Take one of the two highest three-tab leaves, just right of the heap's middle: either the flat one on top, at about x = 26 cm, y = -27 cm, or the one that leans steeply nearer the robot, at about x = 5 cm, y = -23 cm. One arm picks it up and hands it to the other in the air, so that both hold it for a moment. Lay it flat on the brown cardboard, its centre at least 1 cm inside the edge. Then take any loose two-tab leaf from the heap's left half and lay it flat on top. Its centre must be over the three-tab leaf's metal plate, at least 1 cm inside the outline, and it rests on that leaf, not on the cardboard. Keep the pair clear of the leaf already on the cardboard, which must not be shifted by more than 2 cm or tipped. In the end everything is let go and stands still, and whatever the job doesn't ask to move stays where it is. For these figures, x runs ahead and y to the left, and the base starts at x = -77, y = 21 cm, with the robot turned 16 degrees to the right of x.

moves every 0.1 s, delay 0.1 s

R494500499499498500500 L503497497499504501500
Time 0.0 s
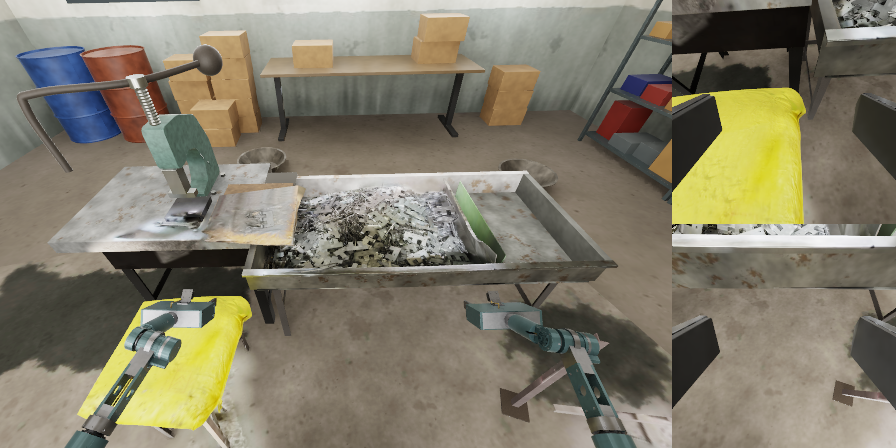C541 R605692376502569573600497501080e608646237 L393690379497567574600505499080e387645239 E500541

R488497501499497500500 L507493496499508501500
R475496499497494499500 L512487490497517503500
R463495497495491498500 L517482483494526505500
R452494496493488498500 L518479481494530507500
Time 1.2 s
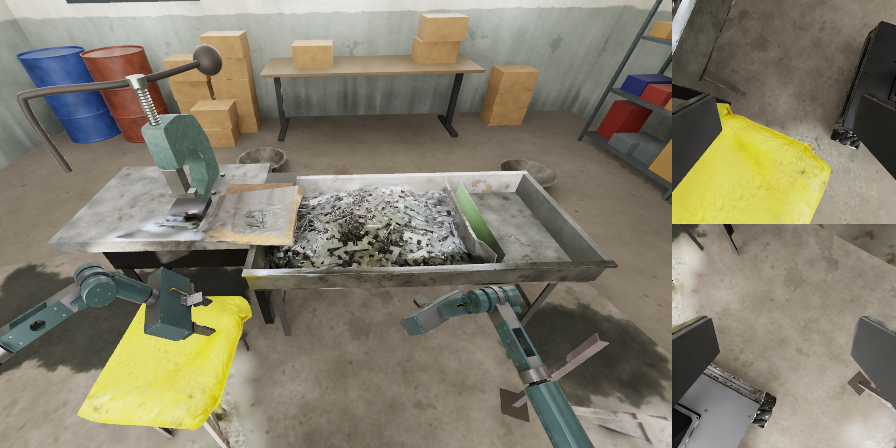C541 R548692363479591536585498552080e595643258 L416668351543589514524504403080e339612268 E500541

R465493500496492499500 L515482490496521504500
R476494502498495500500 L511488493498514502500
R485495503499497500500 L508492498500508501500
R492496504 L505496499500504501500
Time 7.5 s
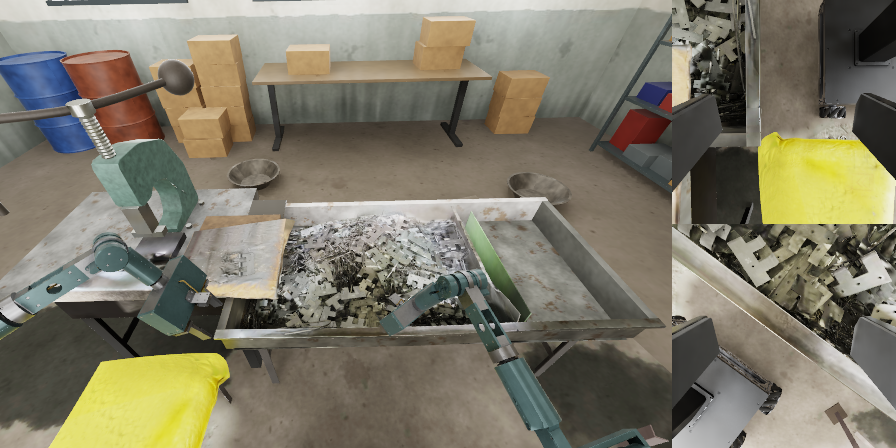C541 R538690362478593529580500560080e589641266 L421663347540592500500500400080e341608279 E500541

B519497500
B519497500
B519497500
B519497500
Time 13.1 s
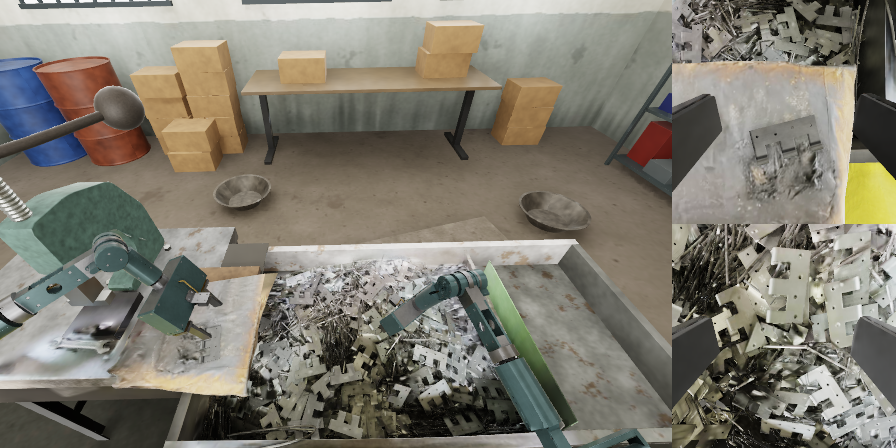C541 R538690362478593529580500560080e589641265 L421663347540592500500500400080e341608279 E500541

B519497500
B519497500
B519497500
B514498500
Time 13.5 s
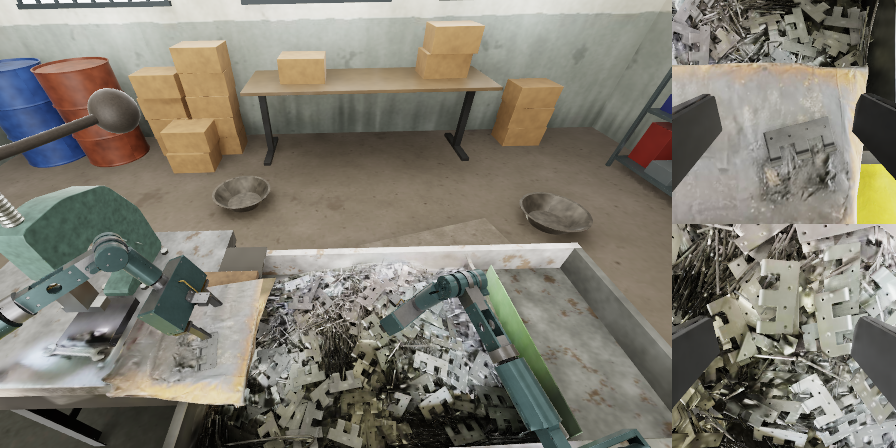C541 R538690362478593529580500560080e589641265 L421663347540592500500500400080e341608279 E500541

B509498500
hold
hold
hold
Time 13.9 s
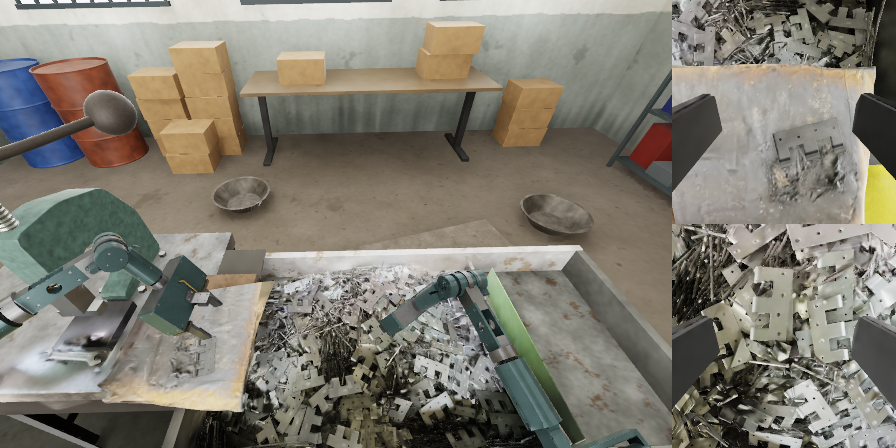C541 R538690362478593529580500560080e589641265 L421663347540592500500500400080e341608279 E500541

hold
R498506499
R497512498499501500500
R495523495498502499492
R492531494499503499492
R492529493499503500494
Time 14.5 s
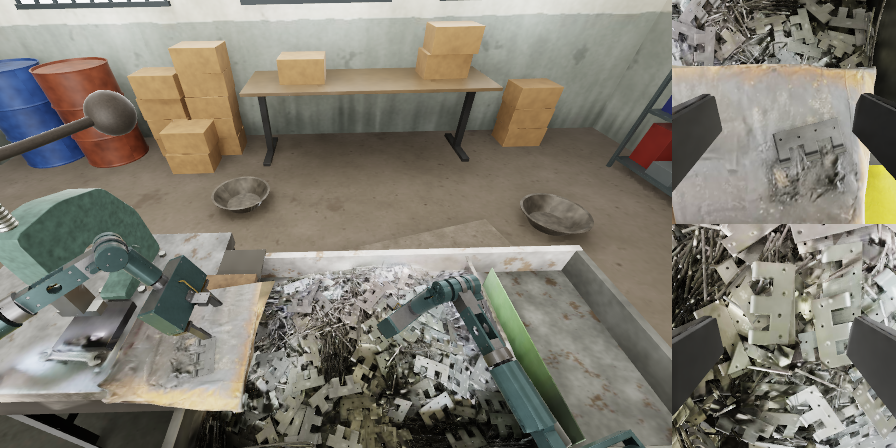C541 R536699362480593529581500558073e587641264 L421663347540592500500500400080e341608279 E500541

R493524493498502499500
R495516496
R497510497
R499504499
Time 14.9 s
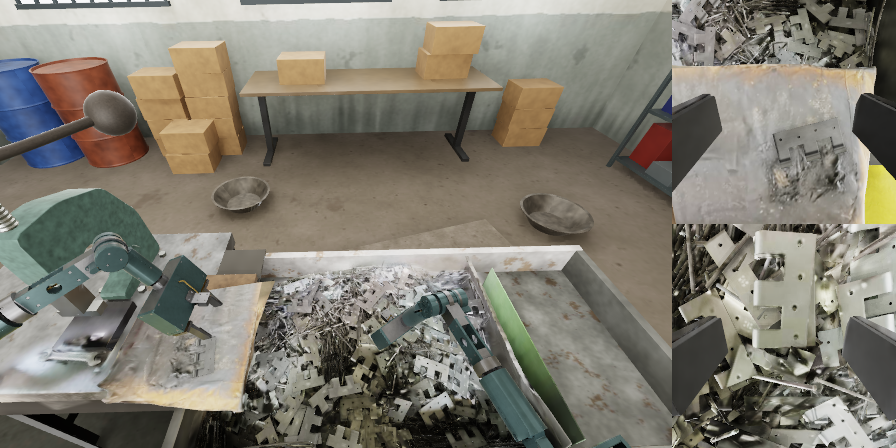C541 R533706360481594528582500557070e585641263 L421663347540592500500500400080e341608279 E500541

hold
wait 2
R501504499499501499500
R501508498498501498500
R500514497497500497500
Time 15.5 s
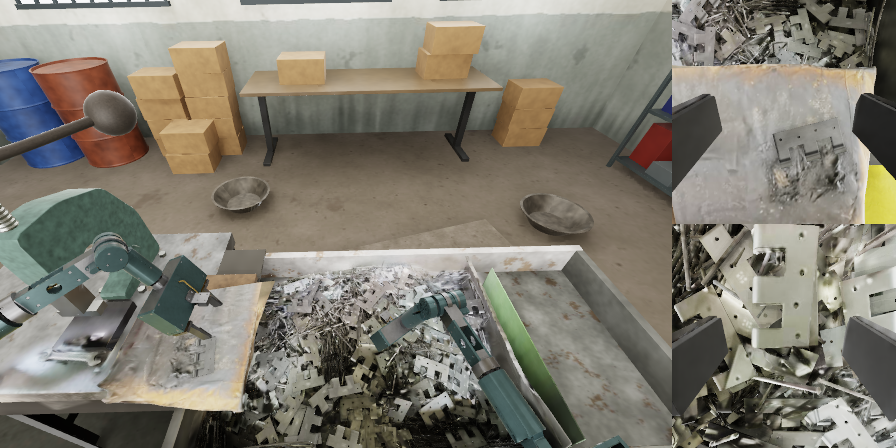C541 R534709359483595526583500556070e584641263 L421663347540592500500500400080e341608279 E500541

R500518497496500495500
R500516497496500495500
R499513497496500497500
R499511498497500497495
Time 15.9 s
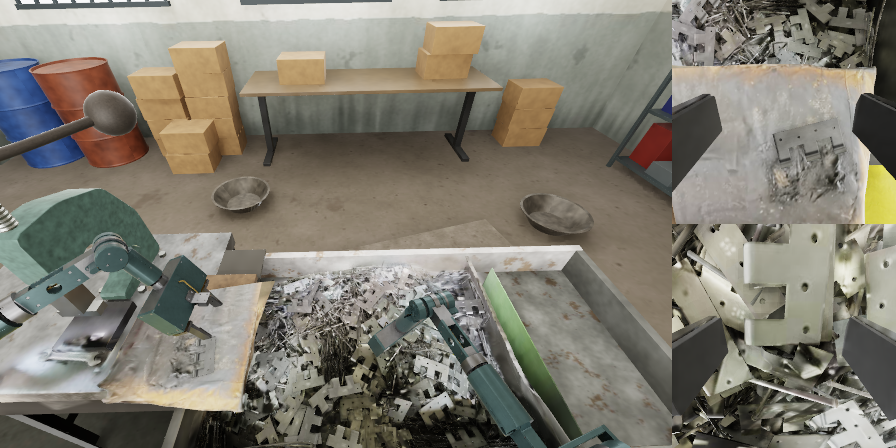C541 R534716357489597520583498556070e582639266 L421663347540592500500500400080e341608279 E500541

R500509499498500497495e503497510
R499505499e506498508
R501503500
hold
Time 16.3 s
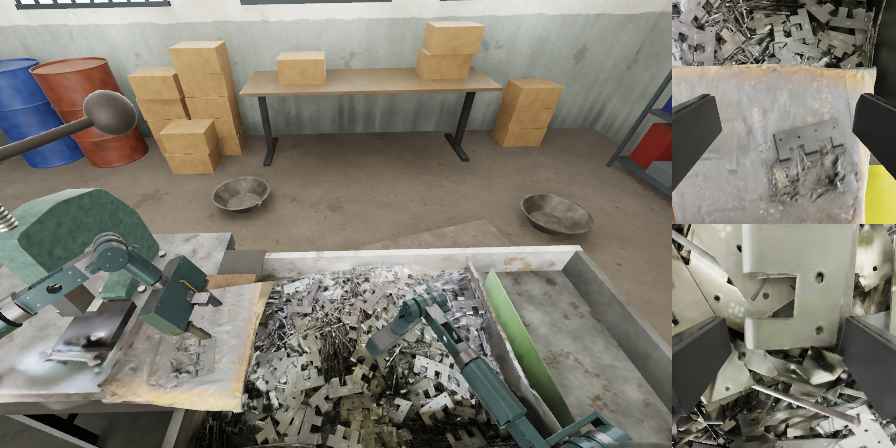C541 R533718357491598519583497555065e582638269 L421663347540592500500500400080e341608279 E500541

hold
hold
hold
R500500500499499500460
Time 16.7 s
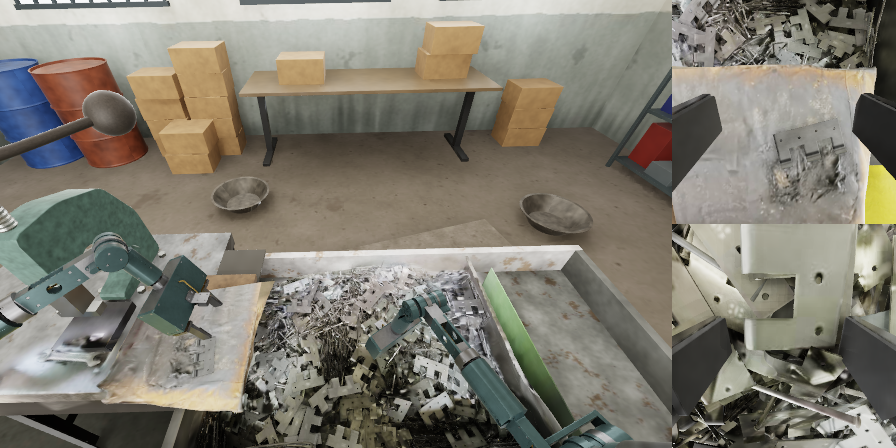C541 R533718357491598519583497555065e582638269 L421663347540592500500500400080e341608279 E500541

R500500500499499500460
R500500500500500500460
R500500500500500500460
R499500500500500500460
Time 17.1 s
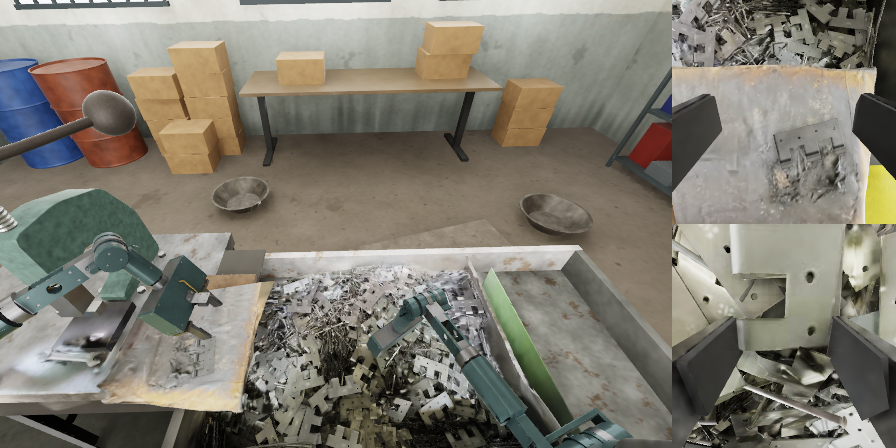C541 R534718358492598519583496556051e582638270 L421663347540592500500500400080e342608280 E500541

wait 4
R500493500 L506501502
R500486500 L513502504
R494471502500494500490 L529503508
R488457504500487500490 L542505511
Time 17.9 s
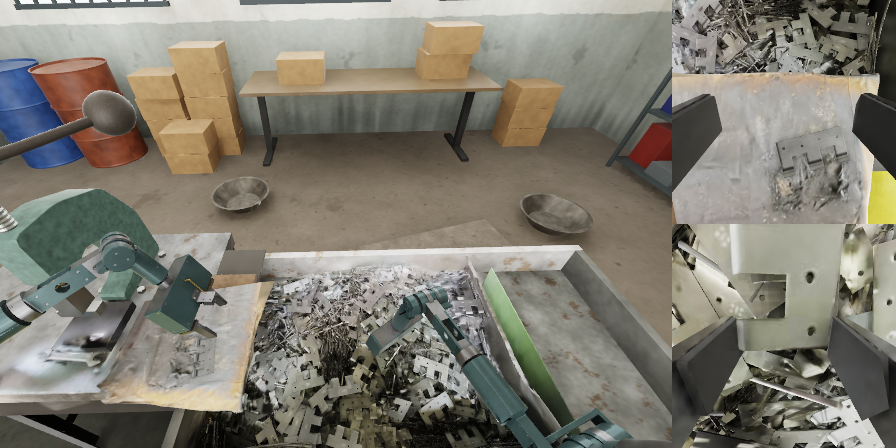C541 R533713356491598516581497559051e582637272 L427664349540592500501500400080e347610284 E500541

R479458508501478500490 L553506514
R471462510501470500490 L560506516
R469467510500469500490 L561507516499500499495
R469469511500469501490e496476536 L561506516499500499495
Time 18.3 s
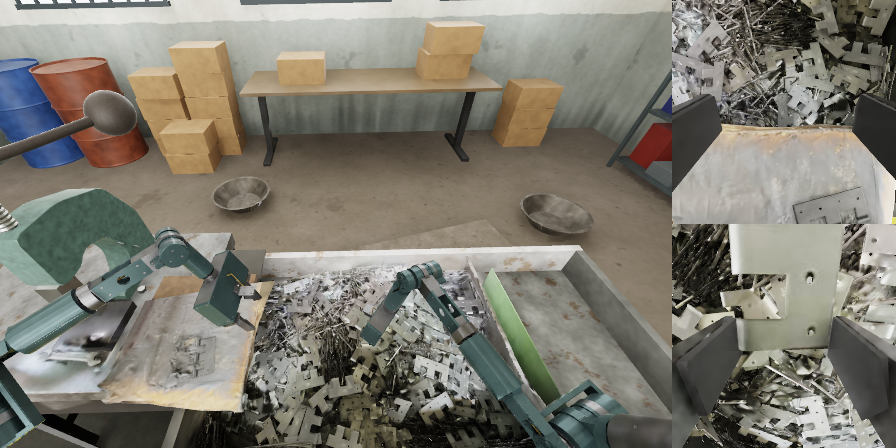C541 R521696360484598512550498587051e581632281 L451667356540592499501499400077e364615294 E500541

R470471510500470501490e494474535 L558506515
R473472511500471500490 L556506514
R477477508500477500490 L545504511
R482482507501483500490 L535503509
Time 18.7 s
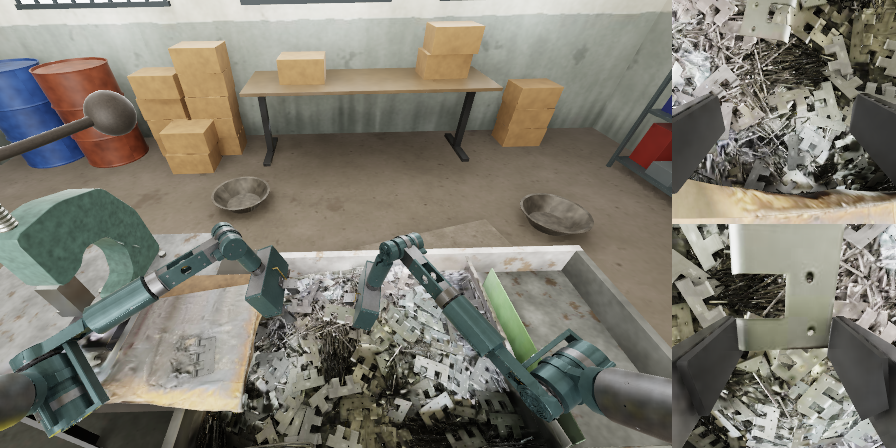C541 R509684363480598504510498600051e577622293 L474670362541591499500499400076e383616302 E500541

R488488504500488500490 L523502506
R492493502500493500490 L513501503
R496496502e503493507 L507500501
Re505496505 L502500500e505504498
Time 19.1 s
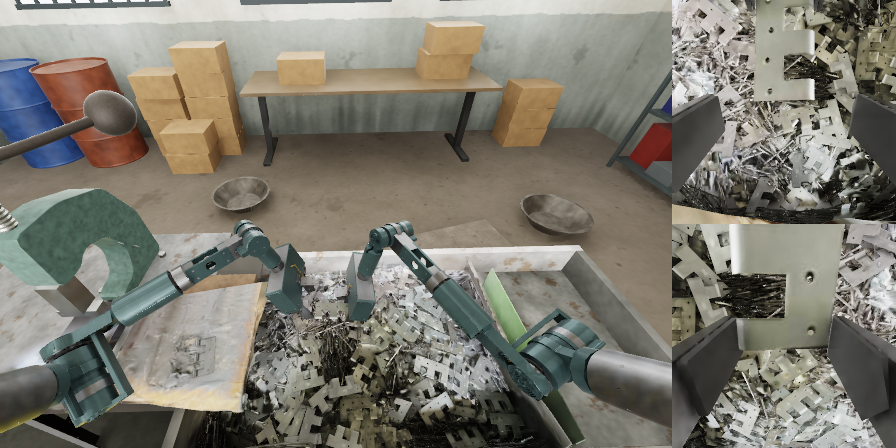C541 R504681363479598500496499600051e575617298 L480671364541591499501499400076e390615305 E500541

R502500501 Le503504497
hold
hold
hold
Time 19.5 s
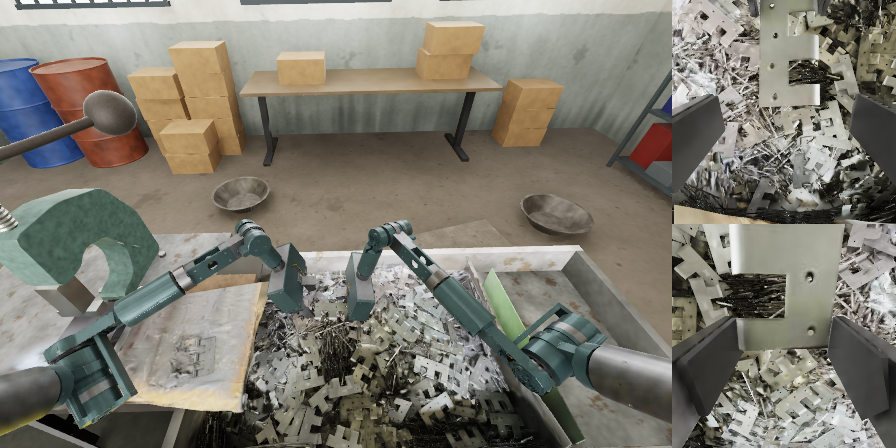C541 R505681364479598501496499600051e575617299 L480671364540591500501499400076e391616304 E500541

hold
L502504500
L504507500501501500500
L507512498502501500495
L510517497502500501495
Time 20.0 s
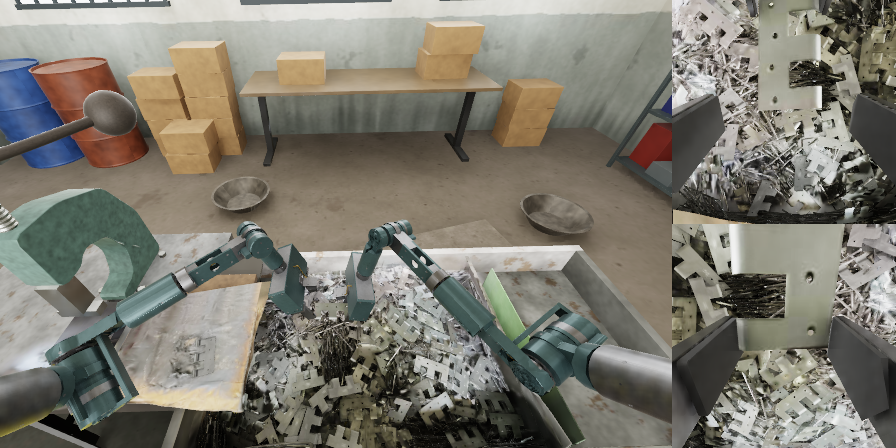C541 R505681364479598501496499600051e576617299 L482673364541591501500501400074e393617304 E500541

L509516497
L507512497e512509492
L504508498e510509492
L505505498
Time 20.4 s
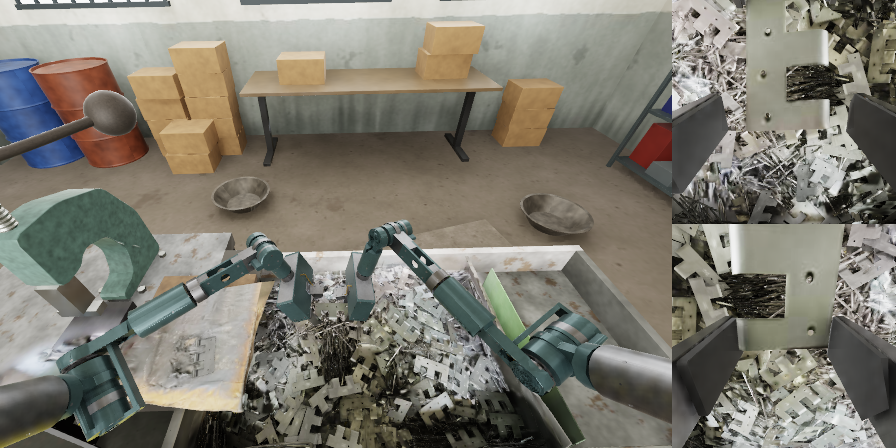C541 R505681364479598501496499600051e576617299 L485679363540592501500502400072e396619302 E500541

L502503499501500500460
L500501500501500500460
L500500499500500500460
L501500500500500500460
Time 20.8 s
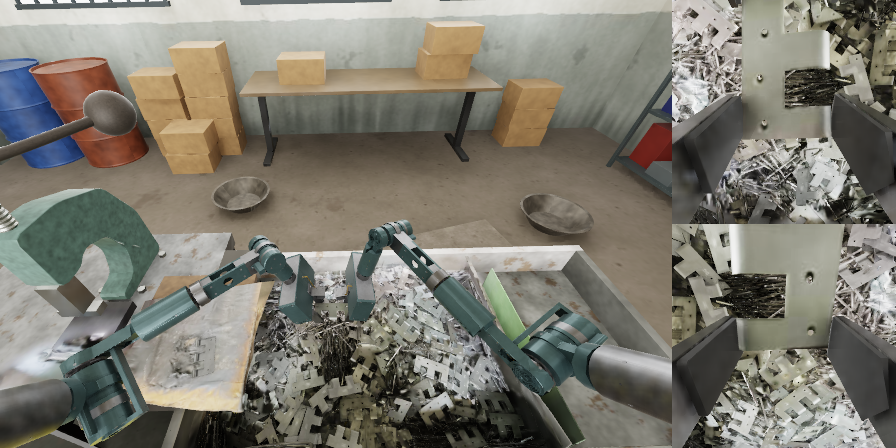C541 R505681364479598501496498600051e576617299 L486680363539592503500503400051e397620301 E500541

L500500500500500500460
hold
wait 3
R500500499500500500521
R500500500500500500521
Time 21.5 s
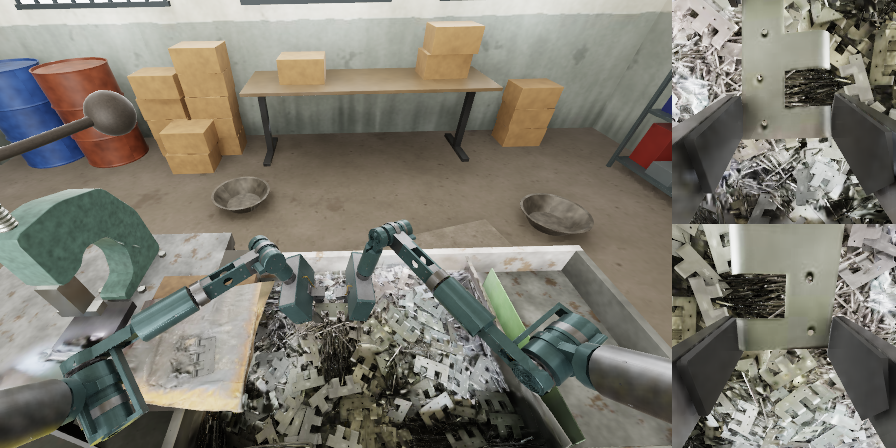C541 R505681364479598501497499600059e576617299 L486680363539592503500503400051e397621301 E500541

R500500500500500500513
hold
R506497500 L493499500
R512495500e515500505 L486498500
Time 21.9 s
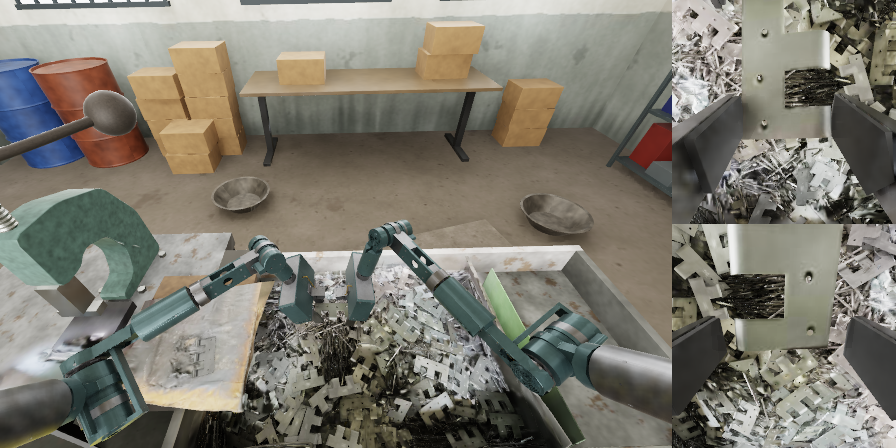C541 R506680364479598501497498600071e578617299 L485679363540592502500502400051e395621300 E500541

R526492501500502501500e527505502 L469498502
R540488502500504501500 L455497503499501500490e472504491
R549489502500510503500 L445498505e468503489
R554492501500515505500 L440499506498500499490
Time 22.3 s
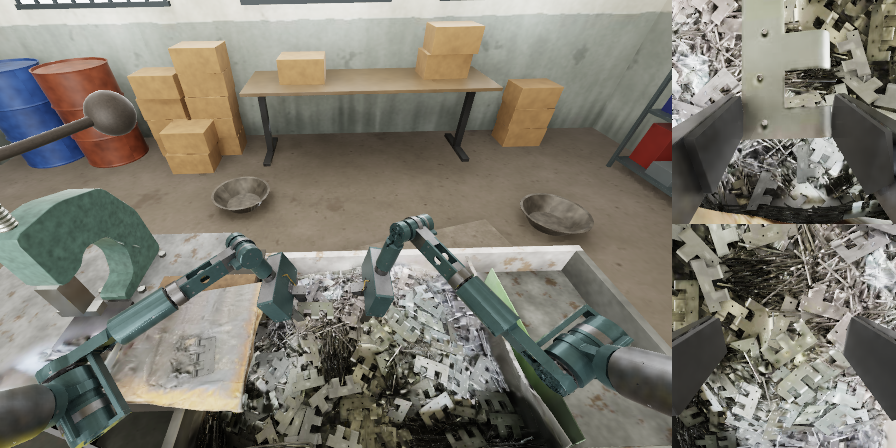C541 R520675364476597502504499600071e590621297 L468678364540592501499502400051e385621297 E500541

R551496501500516505506 L436501507
R546498501500516505506 L437501508499500499490
R536499500500513504500 L437502507498500499490
R528500500500510503500 L437503507
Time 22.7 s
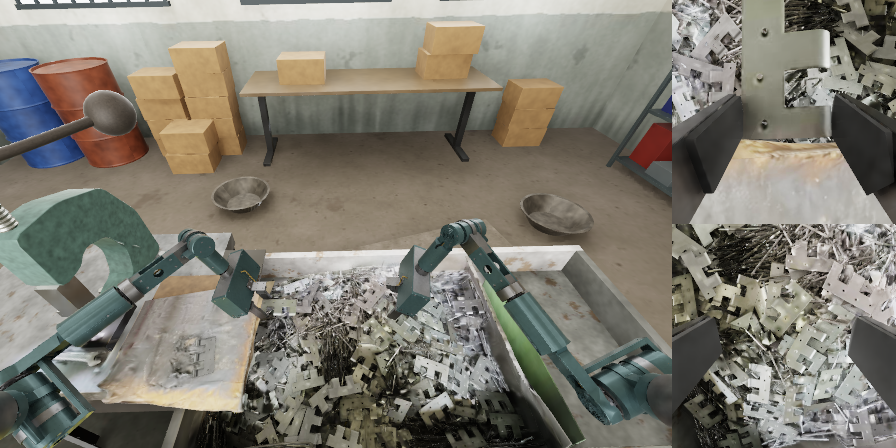C541 R540673365470595509527500596077e604628290 L441678366542591498498499400051e370619293 E500541

R518499500500507503500 L443507507499500500490
R511499500500504502500 L449511506
R506500500 L458513504
L465514503499500500490
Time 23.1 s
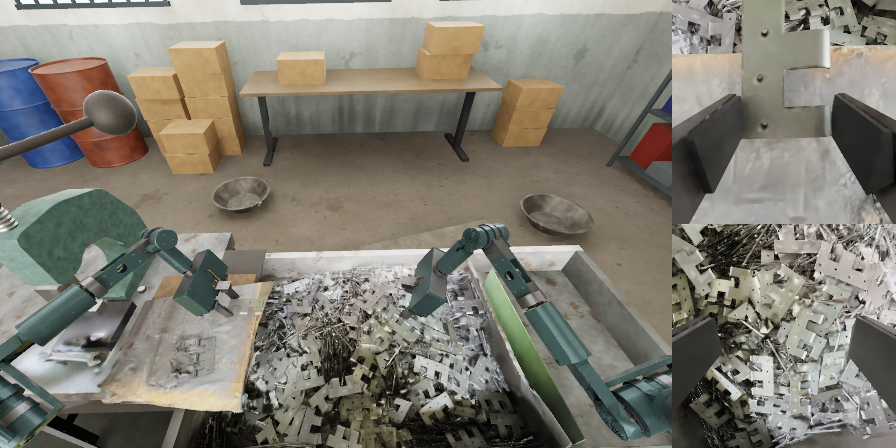C541 R545673364468594510533501594077e609630286 L419682369542591497497498400051e361616291 E500541

L473514502
L479512502
L487508502
L492505501
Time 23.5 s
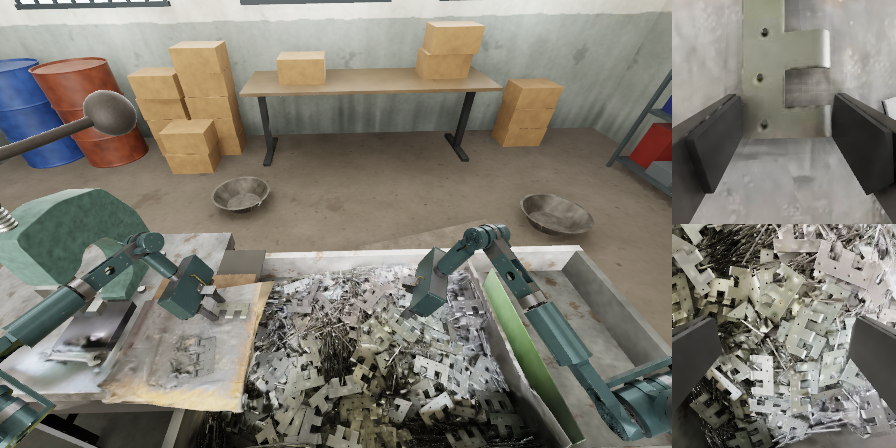C541 R545673364468594510533501594077e609630286 L409688369542591495497496400051e359615290 E500541

L497502500
hold
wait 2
L500502500
L499504500
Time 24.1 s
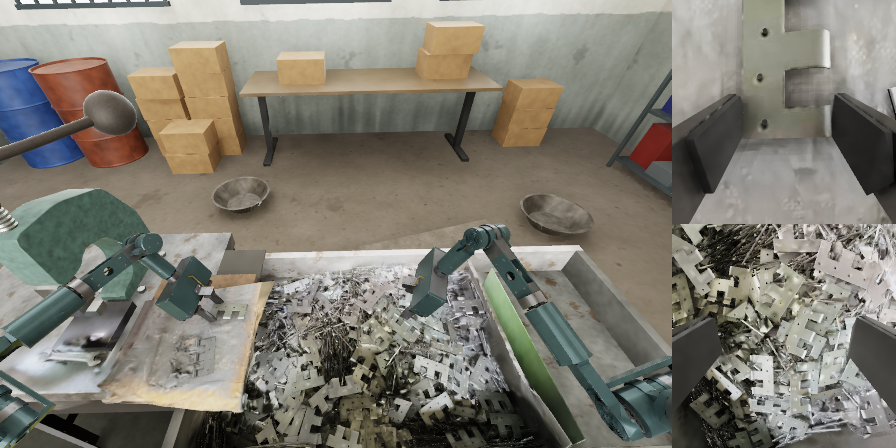C541 R545673364468594510533501594077e609630286 L409688369542591496497496400051e358615290 E500541

L500502500
L500502500
L500504500
L500503499
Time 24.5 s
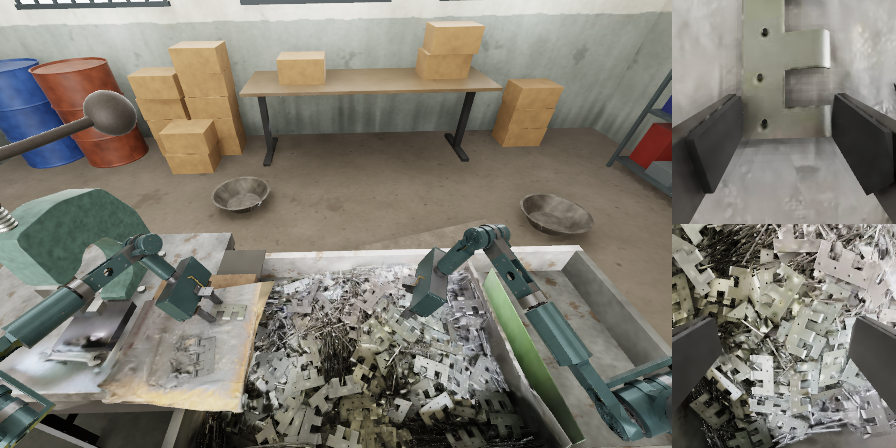C541 R545673364468594510533501594077e609630286 L408689370542591496498497400051e358615290 E500541

L500503499
L500504500
L500503500
L500500500
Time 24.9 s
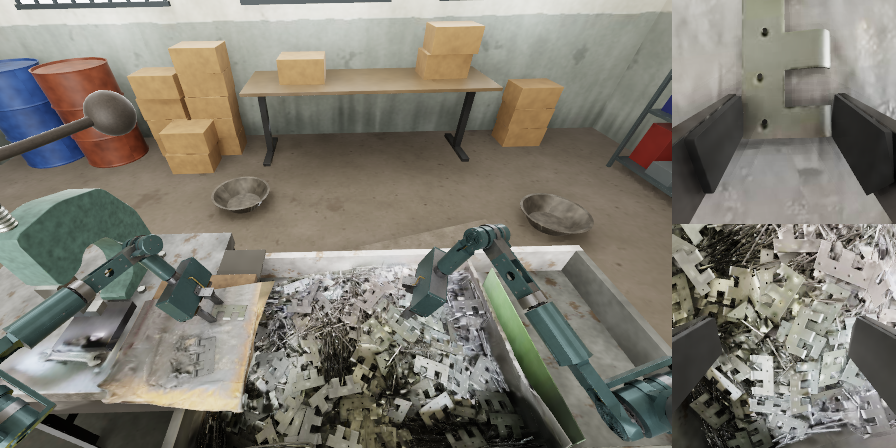C541 R545673364468594510533501594077e609630286 L408690370542590496497497400051e359615290 E500541

hold
hold
L500499499
L499498499
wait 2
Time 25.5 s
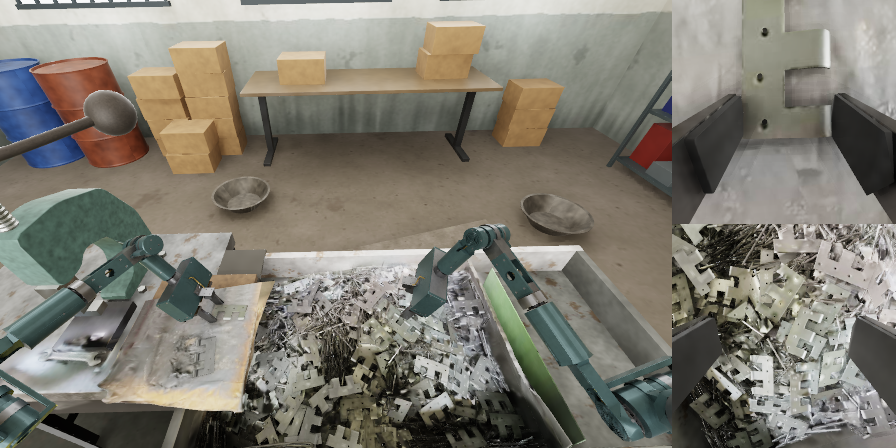C541 R545673364468594510533501594077e609630286 L409690370542590496497497400051e359616290 E500541

hold
L500499500500500500514
L500498500500500500514
L500498500500500500508
L500498500
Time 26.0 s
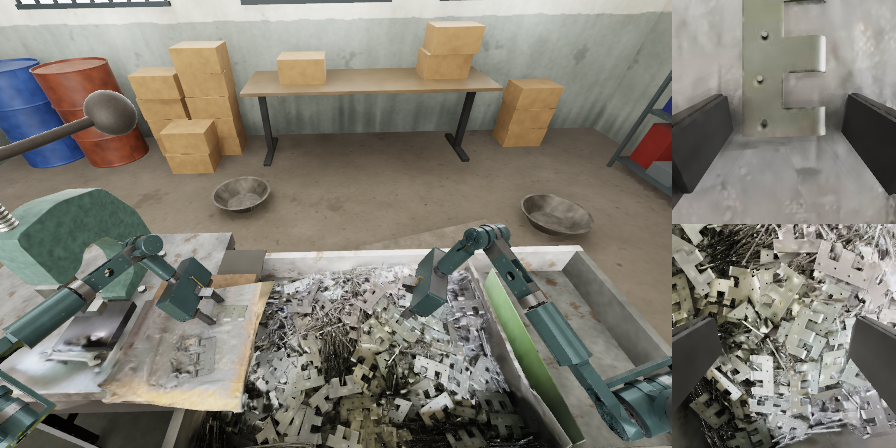C541 R545673364468594510533501594077e609630286 L408690369542591496497497400066e358615289 E500541

L500492500
L501485500
L517481493501499501500
L532478486501497501500
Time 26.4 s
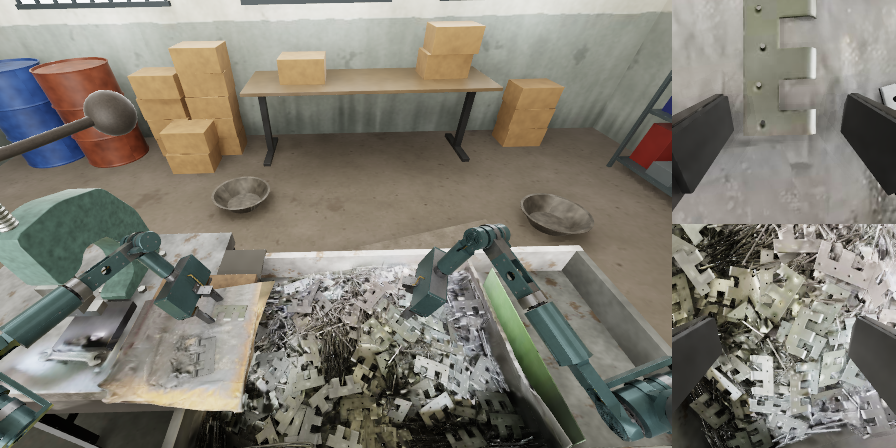C541 R545673364468594510533501594077e609630286 L411683369541591497499498400066e358616288 E500541

L546487479501497501500
L554497475501497502500
L558503471500496502500
L558505472501496502500
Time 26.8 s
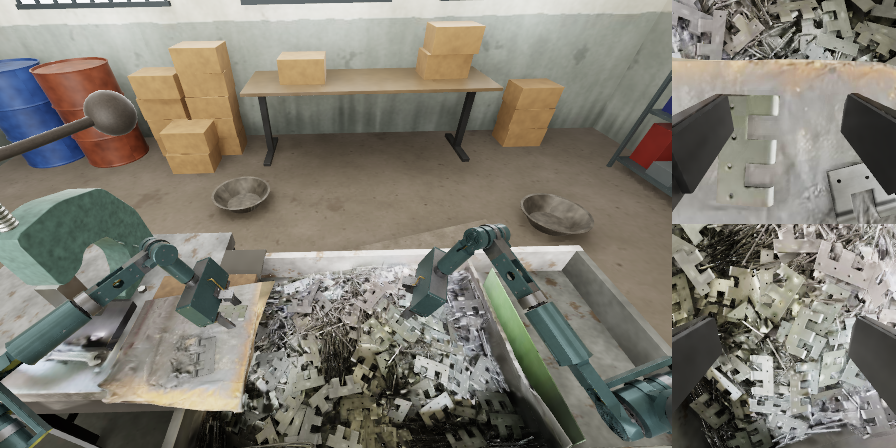C541 R545673364468594510533501594077e609630286 L432681359538592500506498400066e362622285 E500541

L557508472501497502500
L557510473500497502500
L556517473500496502500
L555522474501496502500e538521489
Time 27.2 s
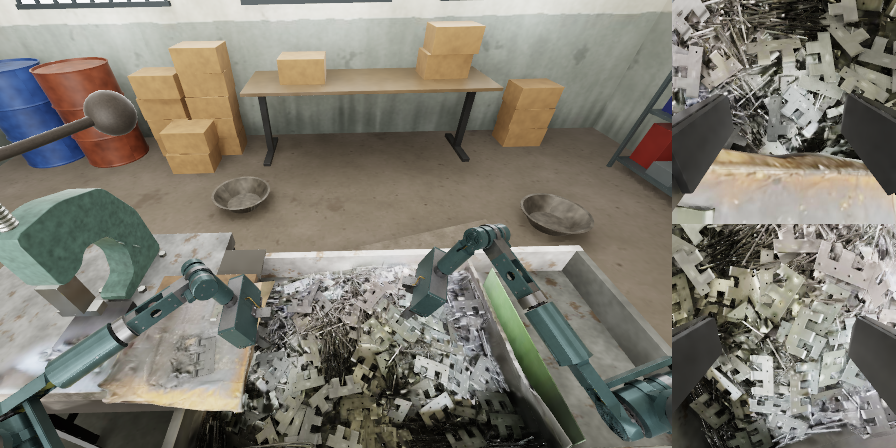C541 R545673364468594510533501594077e609630286 L457686348534594504512500401066e374630282 E500541

L552528474500497502500
L550532475500497501500
L547534476500497502500
L546535476500497502500e545516479
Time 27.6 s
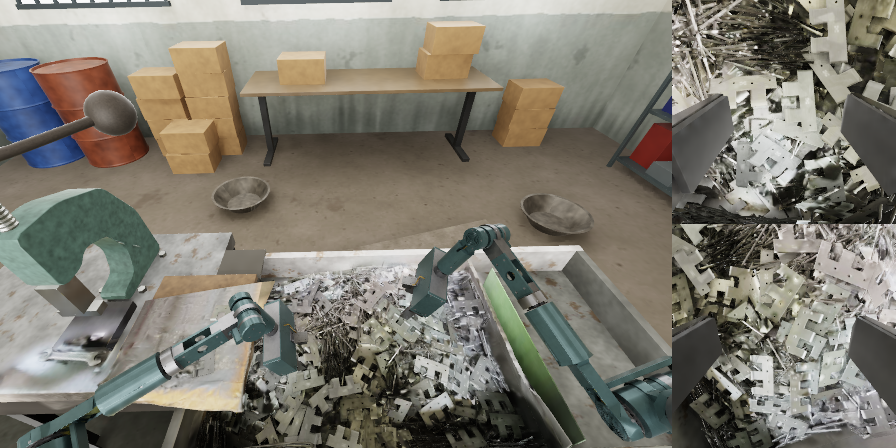C541 R545673364468594510533501594077e609630286 L478700338531595507517502402066e390637277 E500541

L541531479500497501500e543514477
L538527479499497501500
L530521485
L523517489500499501500
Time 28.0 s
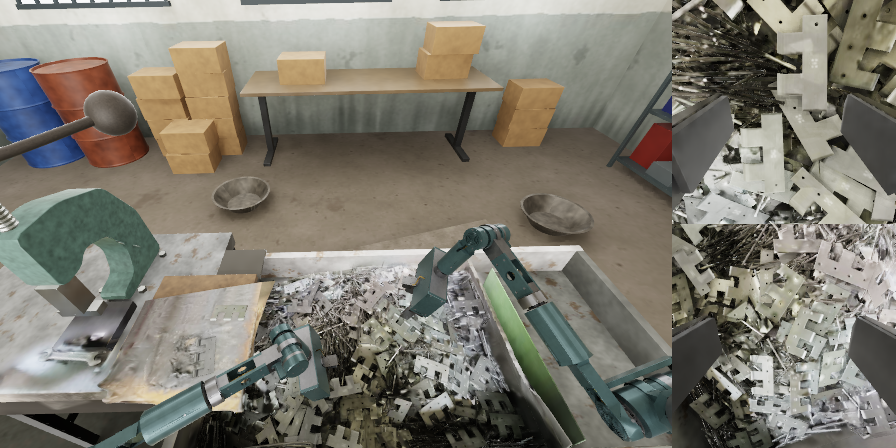C541 R545673364468594510533501594077e609630286 L494712330529595509521503402066e405641270 E500541

L515511493e518503489
L509506495e513503489
L504503497
hold
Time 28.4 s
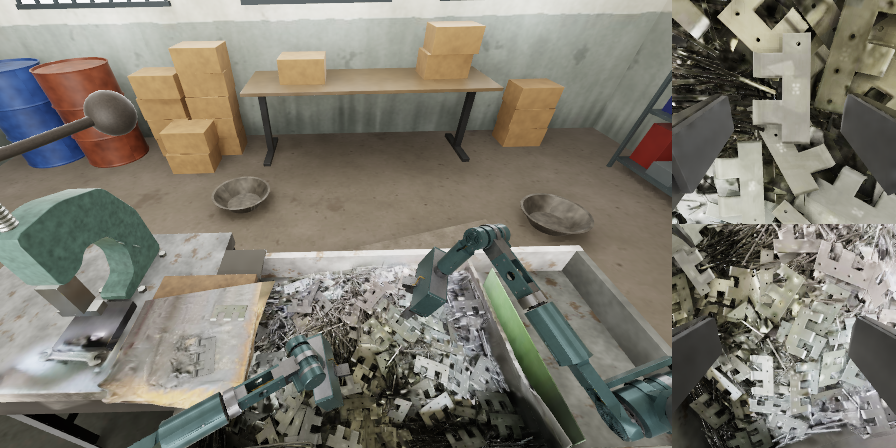C541 R545673364468594510533501594077e609630286 L498715328528596509522503402066e411641268 E500541

hold
hold
L500504500
L499508501
L498513501
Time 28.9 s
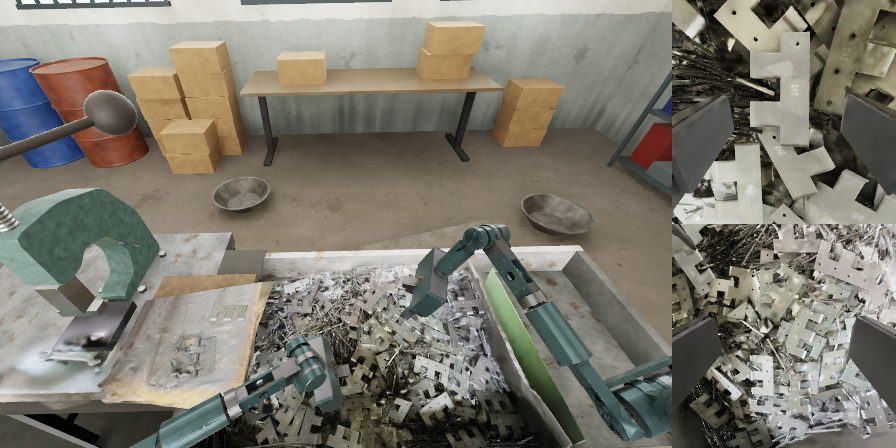C541 R545673364468594510533501594077e609630286 L498717328528596509522503402066e411642268 E500541

L498516501
L498515500
L499512500
L499508500
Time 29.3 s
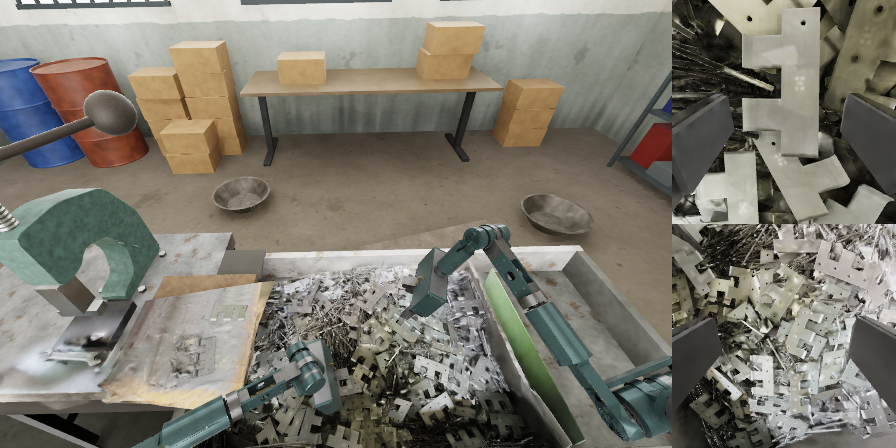C541 R545673364468594510533501594077e609630286 L497723328528596509522503402066e412642267 E500541

L499505500
L500502500501501500460
L500500500501500500460
L500500500500500500460
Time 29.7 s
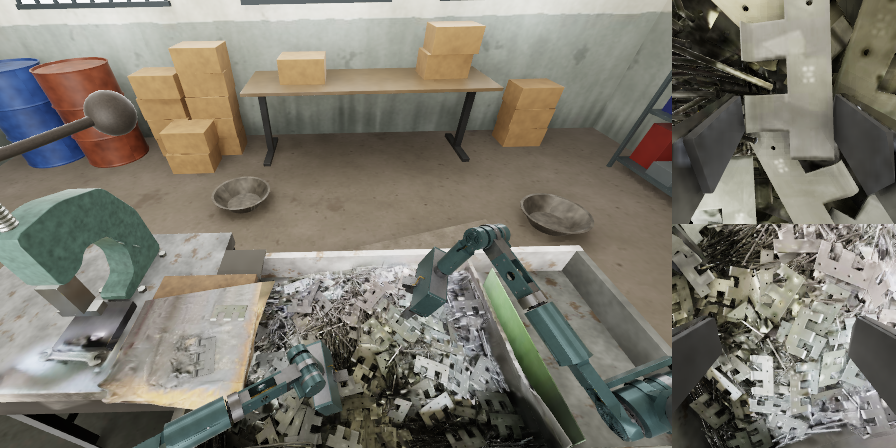C541 R545673364468594510533501594077e609630286 L497724329528596510521504402052e412642267 E500541

L500500500500500500460
L500500501500500500460
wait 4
L499492500
L500483500
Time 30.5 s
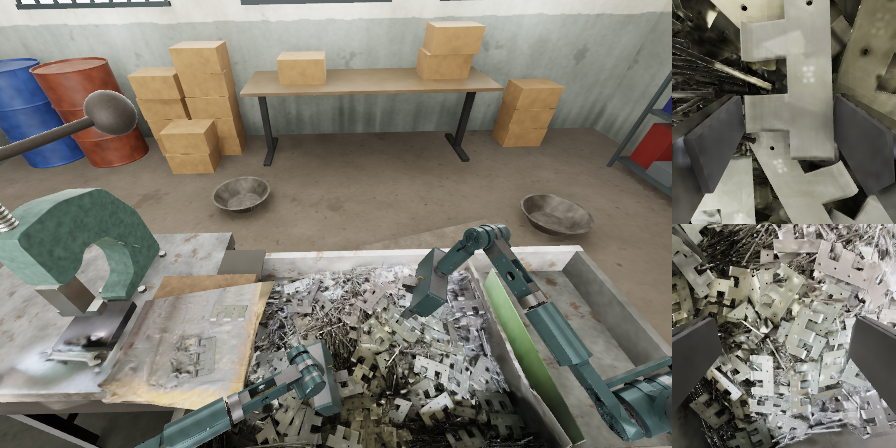C541 R545673364468594510533501594077e609630286 L497723328528596509521503402052e411642267 E500541

L493467504
L484454508500502499490
L471452517500504498490
L459455523500505499490
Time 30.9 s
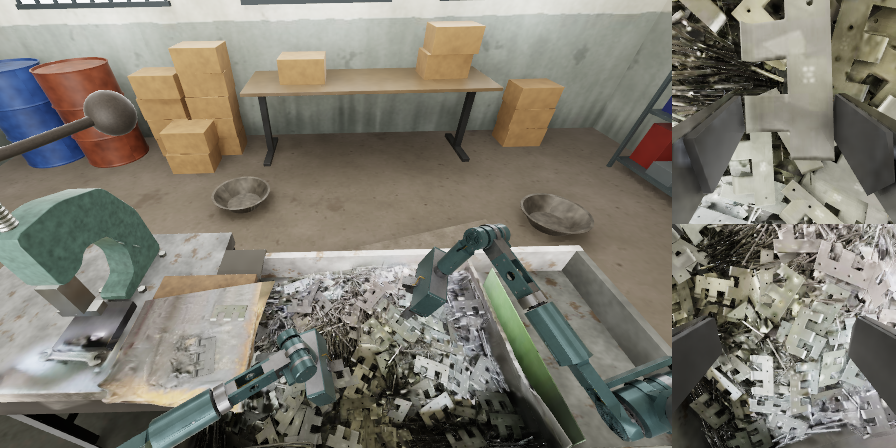C541 R545673364468594510533501594077e609630286 L491706331530595507518502402052e404641270 E500541

L452460526500506499490
L450463528500506498490
L447466530500505499490e469489515
L448467529500506499490e471487516
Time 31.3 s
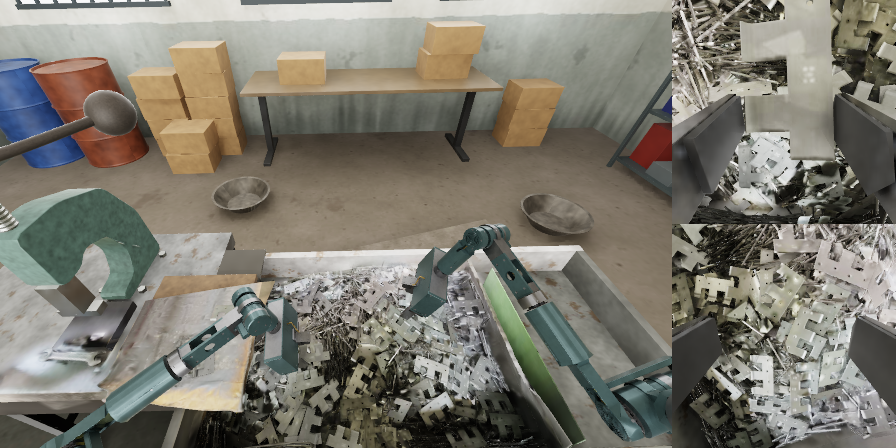C541 R545673364468594510533501594077e609630286 L469690342532595504508501400052e390637277 E500541

L446473530500505498490
L442479532500505499490
L440487532500504500490
L439492533500503499490
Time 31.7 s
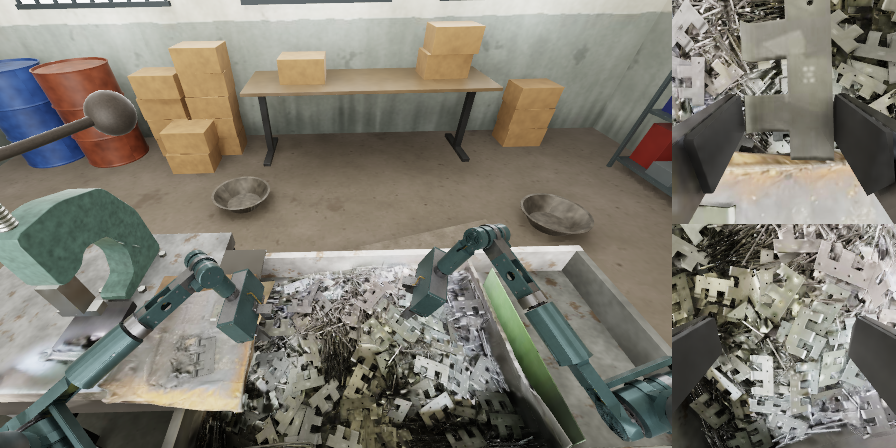C541 R545673364468594510533501594077e609630286 L445680355534594500500500400051e377630283 E500541

L443498531500503499490
L446503529500502500490
L455506524500502500490
L462509519
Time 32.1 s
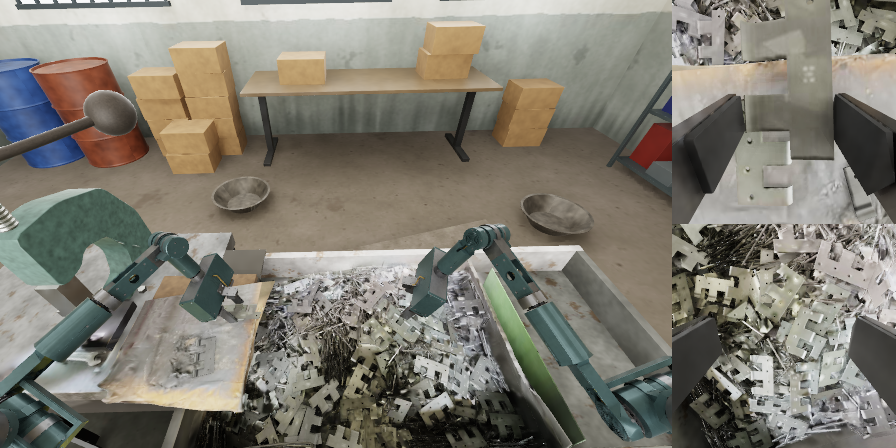C541 R545673364468594510533501594077e609630286 L422682367535594498495500400051e369623288 E500541

L471510515
L478510512
L486508507
L492506504
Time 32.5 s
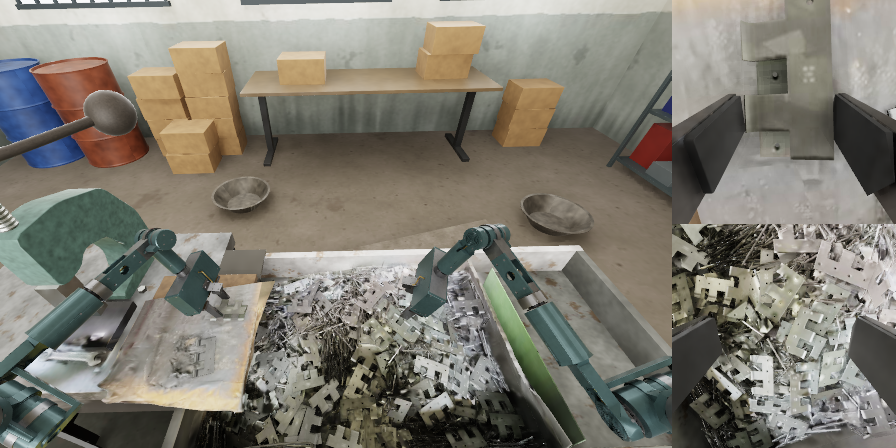C541 R545673364468594510533501594077e609630286 L412686371535594498495499400051e366620290 E500541

L497503501
hold
hold
hold
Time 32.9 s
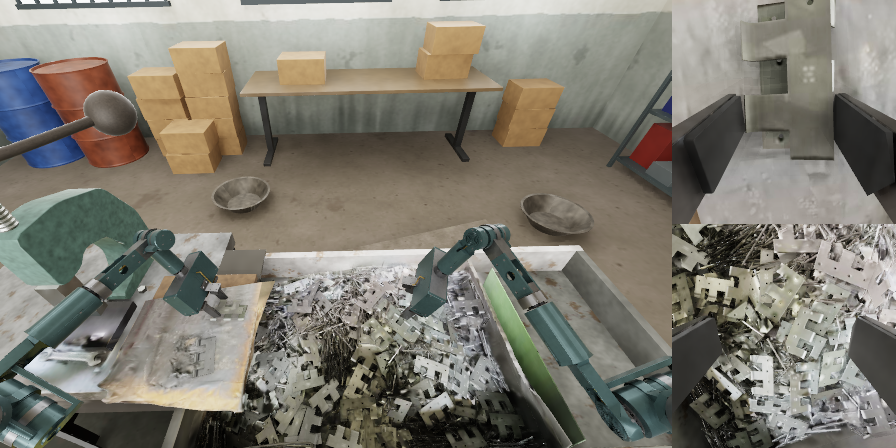C541 R545673364468594510533501594077e609630286 L412687372535594498495500400051e366620290 E500541

hold
L500502501500501499490
L501504502500502499490
L501505502
L501504502499501500490
L501503501
